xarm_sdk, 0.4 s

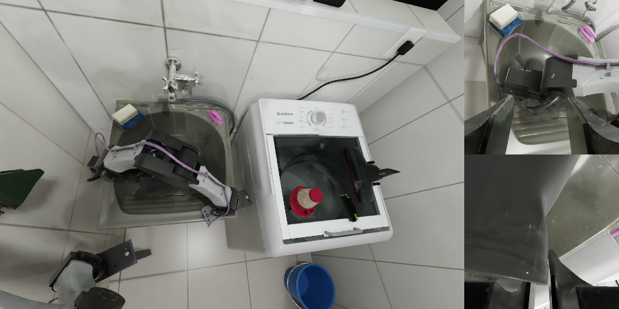R 268 -54 16, 31 -53 -79, 79 -32 52, 10. L 214 207 330, 76 -60 -25, -46 -77 45, 50. Camera -50 -39 783, 29 -36 -89, -43 -88 22
right.set_servo_cartesian([267.7, -54.2, 15.8, 146.5, 18.3, 56.0])
right.set_gripper_position(99)
left.set_servo_cartesian([214.3, 207.3, 330.1, 118.9, -59.0, 26.3])
left.set_gripper_position(484)

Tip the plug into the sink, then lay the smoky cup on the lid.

right.set_servo_cartesian([265.3, -53.8, 28.6, 145.1, 17.8, 55.6])
right.set_gripper_position(0)
left.set_servo_cartesian([214.3, 207.1, 330.2, 118.9, -59.0, 26.3])
left.set_gripper_position(494)
